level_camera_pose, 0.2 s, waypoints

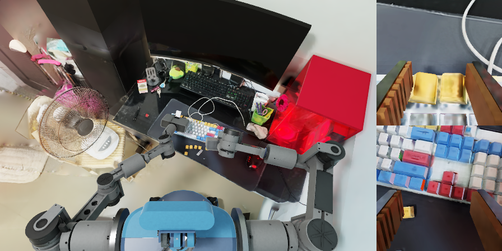R 163 1007 423, 4 84 54, 100 0 -8, 39. L -37 1092 613, 23 61 76, 96 0 -29, 31. Camera 1143, 1 89 45, 100 -1 0
R541752356504584554600500492039 L491773403523561576596500471031

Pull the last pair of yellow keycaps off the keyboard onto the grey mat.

R541752356504584554600500491040 L491772403523560576596500471026
